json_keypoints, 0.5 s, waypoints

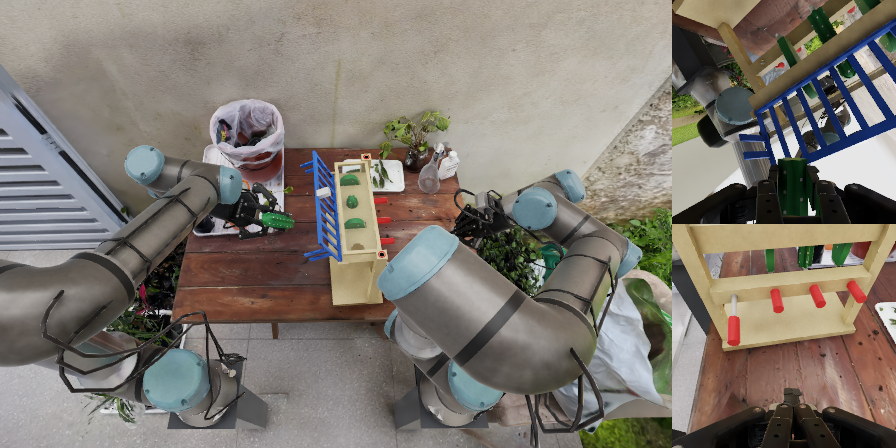R 357 -317 164, 6 61 -79, 99 -10 -1, 1. L 312 98 315, -32 -95 -3, 80 -29 52, 29. Camera -134 -17 1036, 52 0 -85, 0 -100 0
{"right": {"points": [350.6, -390.6, 258.5, 347.2, -315.9, 164.1, 367.6, -318.0, 164.0]}, "left": {"points": [350.6, 211.2, 319.3, 331.4, 90.6, 328.1, 292.5, 104.7, 302.8]}}

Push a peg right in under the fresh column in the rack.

{"right": {"points": [305.1, -354.1, 223.3, 289.1, -277.7, 131.7, 309.4, -276.2, 131.6]}, "left": {"points": [271.1, 187.9, 142.1, 300.8, 69.8, 130.3, 253.2, 67.9, 126.3]}}
